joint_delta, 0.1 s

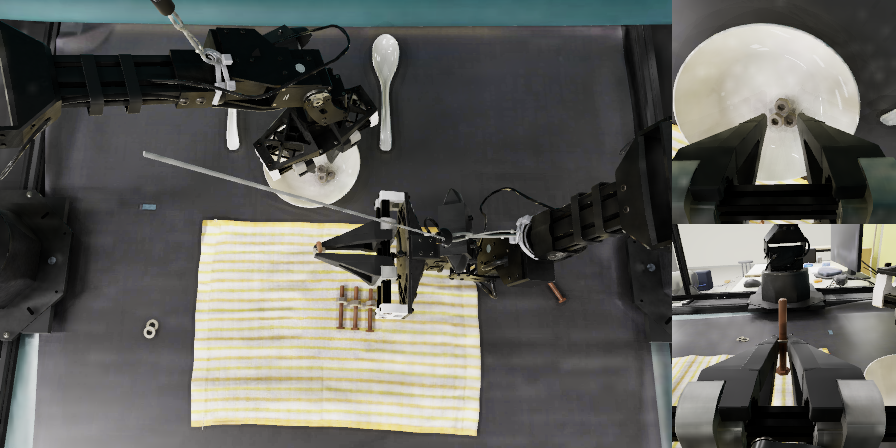R joints -1 33 42 -1 -82 3, 2 24 99, 0 99 12, 100 1 -4, 4. L joints 19 26 0 0 64 -103, 144 39 41, -1 -1 -100, 53 -85 0, 22. Camera -162 6 797, 27 1 -96, 2 -100 -1

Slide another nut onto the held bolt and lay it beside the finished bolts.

R500500500500500500496 L493508509500482484501
